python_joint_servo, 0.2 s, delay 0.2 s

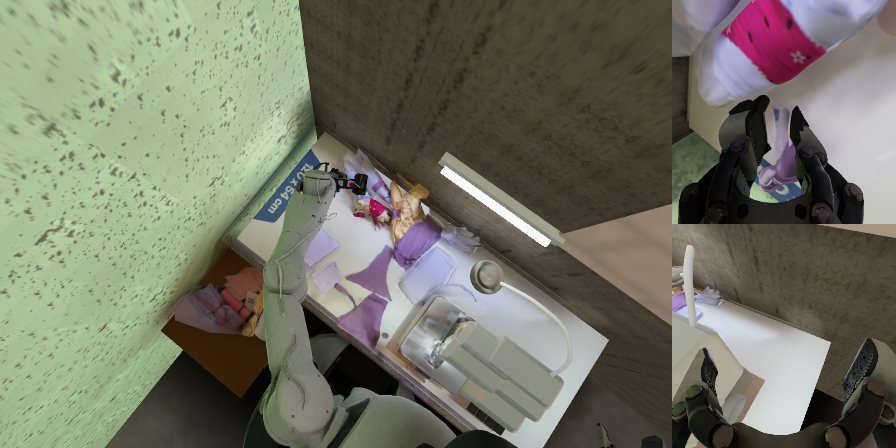R joints -95 -69 148 -118 -13 -48 72, 359 -441 336, 89 38 -25, 40 -92 1, 121. L joints 29 -49 -22 -27 87 -38 3, 550 518 16, 46 -2 -89, -81 -42 -40, 18. Camera 218 303 1330, 15 10 -98, 57 -82 0
right.servo_j([-1.655, -1.199, 2.584, -2.067, -0.232, -0.835, 1.253])
right.gripper.move(0.121)
left.servo_j([0.512, -0.859, -0.385, -0.476, 1.518, -0.670, 0.053])
left.gripper.move(0.018)

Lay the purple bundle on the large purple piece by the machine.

left.servo_j([0.515, -0.861, -0.384, -0.473, 1.522, -0.665, 0.056])
left.gripper.move(0.000)
